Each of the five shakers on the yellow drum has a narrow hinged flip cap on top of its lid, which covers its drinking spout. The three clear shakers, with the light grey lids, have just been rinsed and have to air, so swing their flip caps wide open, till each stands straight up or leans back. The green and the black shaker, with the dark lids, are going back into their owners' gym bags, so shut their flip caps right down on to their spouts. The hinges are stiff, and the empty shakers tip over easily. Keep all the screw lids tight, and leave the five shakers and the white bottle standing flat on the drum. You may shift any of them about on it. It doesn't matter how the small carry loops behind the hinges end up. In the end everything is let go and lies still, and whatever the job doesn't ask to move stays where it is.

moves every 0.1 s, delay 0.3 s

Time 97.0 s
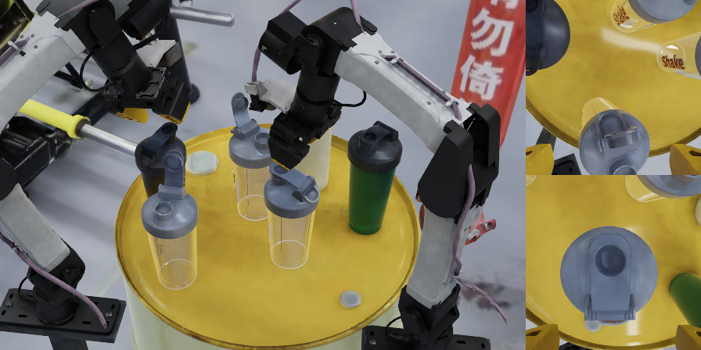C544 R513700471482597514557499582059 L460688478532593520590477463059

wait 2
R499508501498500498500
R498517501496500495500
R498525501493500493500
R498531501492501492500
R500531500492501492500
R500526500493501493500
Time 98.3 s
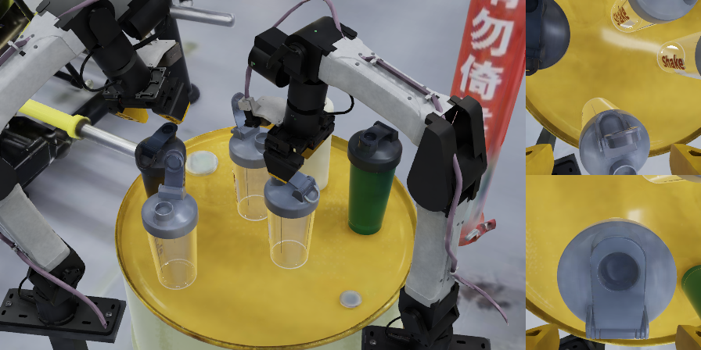C544 R513708470490599505557502582059 L460688478532593520590477463059

R499518503
R499516502
R500513501
R501511501
R500510501
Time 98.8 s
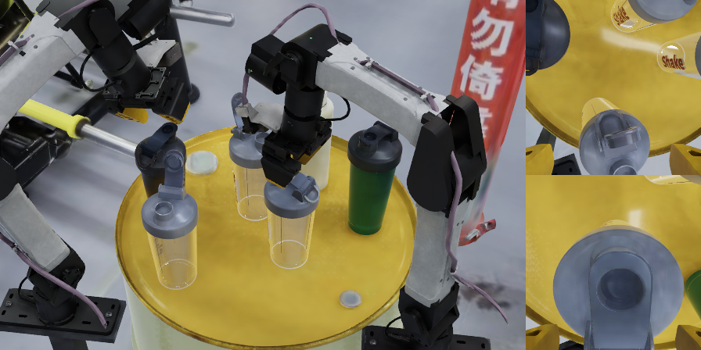C544 R512712470490599505557502582059 L460688478532593520590477463059

R500509501
R501508501
R501505501
R501503501
hold
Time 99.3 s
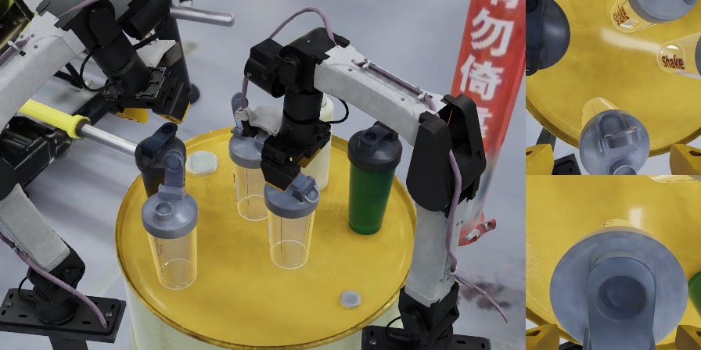C544 R512714470491600504557502582059 L460688478532593520590477463059

hold
hold
R500500501500500500462
R500500500500500501462
R500500500500500501482
R500501500500500500490
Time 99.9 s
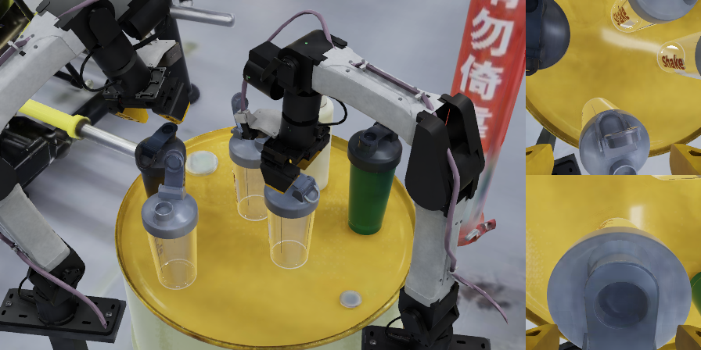C544 R512715470492600503557502582050 L460688478532593520590477463059

R500505500502500502490
R501509500503500504490
R501510500502500503490
R502511499502500505490
R502511500504500508490
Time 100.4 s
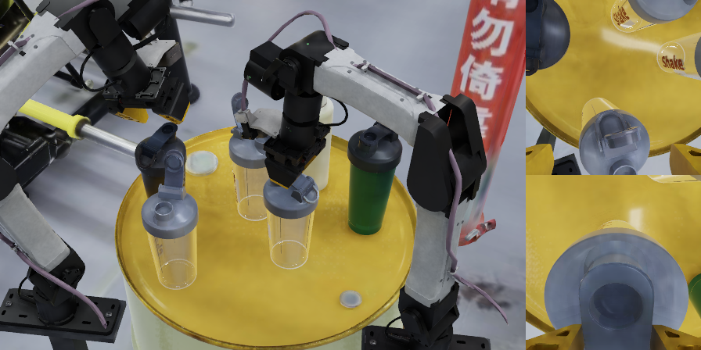C544 R512714470489599505557502582033 L460688478532593520590477463059

R503511499506500511490
R504513498506500512490
R505513497506499512490
R507515495505499512490
R507515494505499511490
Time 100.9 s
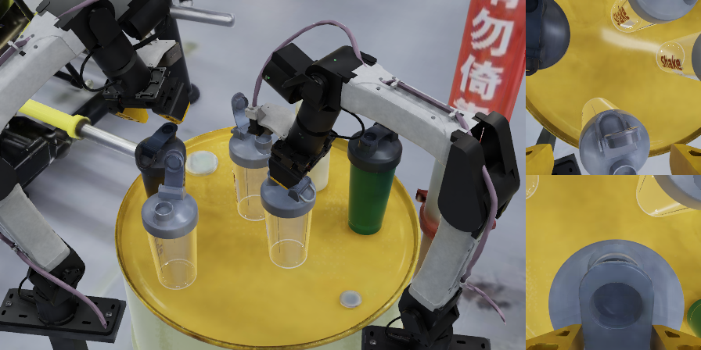C544 R510713471472594518557501582033 L460688478532593520590477463059

R508514493505499511490
R508513493504498509490
R508511494503499508490
R507511494500499503490
R506512495
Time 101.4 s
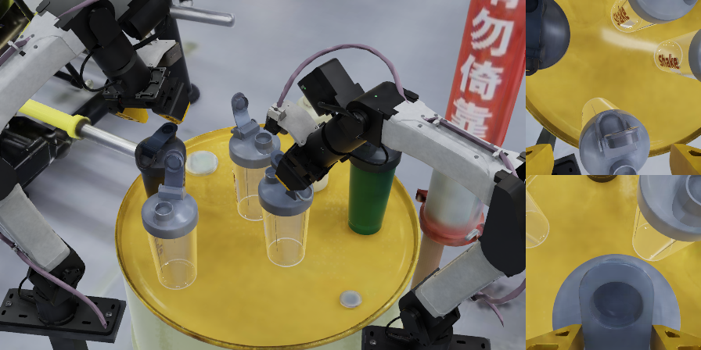C544 R510711471449579533557502582033 L460688478532593520590477463059

R504511496497499498490
R504511497497499498490
R504512497497499497490
R503511496497499497490
R503509497497499497490
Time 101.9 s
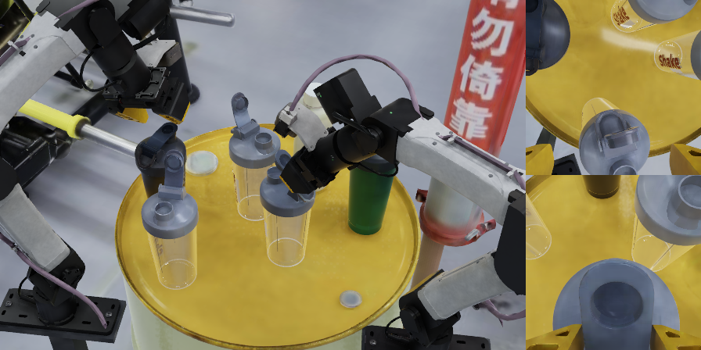C544 R511710471443574537557502582033 L460688478532593520590477463059

R503509497497499497490
R503509497498499498490
R502508498498500498490
R502508498498500498490
R502509498497500497490
